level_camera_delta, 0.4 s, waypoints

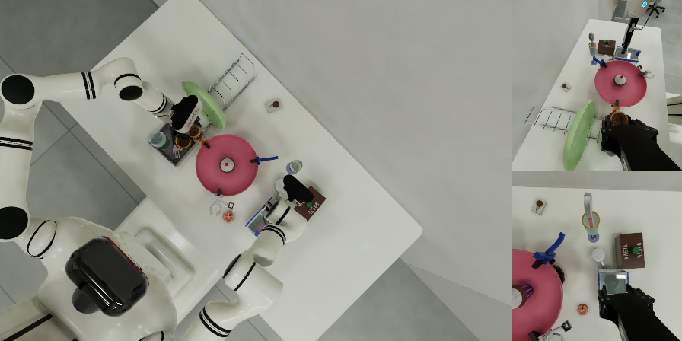R 80 1259 -47, 0 100 -1, 74 -1 -67, 54. L -173 1173 205, 32 93 -18, -50 0 -87, 41. Camera 1354, 1 100 7, 100 -1 0

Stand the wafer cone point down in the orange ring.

R500500500500500500501 L499524499500500500486
